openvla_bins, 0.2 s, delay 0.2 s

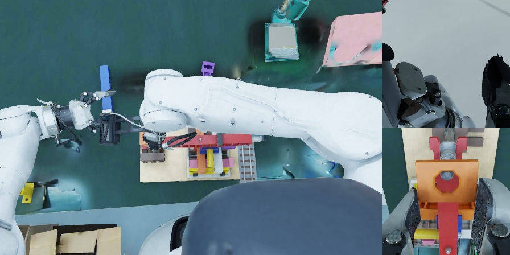R -101 19 835, -23 28 93, -4 -96 28, 42. L -201 -57 885, 94 -23 24, -18 -96 -22, 62. Camera 1050, 0 -26 -97

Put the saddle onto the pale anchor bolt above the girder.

128 128 128 128 128 128 0 128 128 128 128 128 128 133
